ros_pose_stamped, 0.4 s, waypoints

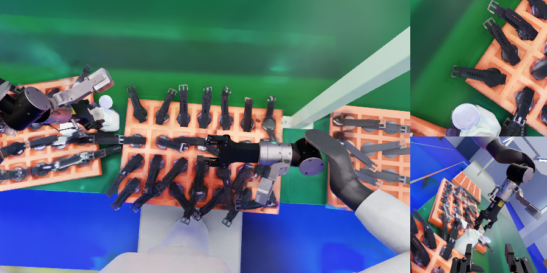R 311 -60 250, 1 100 0, 71 0 71, 45. L 414 252 138, 16 -24 -96, -84 -55 0, 41. Camera 244 -70 1010, 13 1 -99, 3 -100 0
right_pose: {position: {x: 0.3110, y: -0.0597, z: 0.2504}, orientation: {x: -0.274, y: -0.654, z: -0.653, w: 0.266}}
right_gripper: {position: 0.0447}
left_pose: {position: {x: 0.4140, y: 0.2522, z: 0.1380}, orientation: {x: 0.871, y: -0.471, z: 0.127, w: 0.067}}
left_gripper: {position: 0.0406}

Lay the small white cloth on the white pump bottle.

right_pose: {position: {x: 0.3110, y: -0.0595, z: 0.2504}, orientation: {x: -0.274, y: -0.654, z: -0.653, w: 0.266}}
right_gripper: {position: 0.0455}
left_pose: {position: {x: 0.4135, y: 0.2501, z: 0.1373}, orientation: {x: 0.869, y: -0.473, z: 0.126, w: 0.068}}
left_gripper: {position: 0.0000}
